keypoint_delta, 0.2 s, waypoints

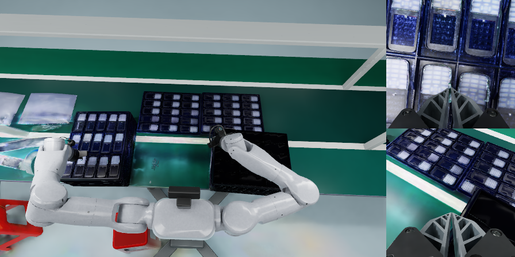R 126 1059 494, -27 80 54, 89 0 45, 0. L -597 1133 399, -3 98 20, 99 0 13, 3. Camera 1338, 1 89 46, 100 -1 0

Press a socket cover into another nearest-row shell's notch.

R501500500499501500499501500 L500501500497500500506500501
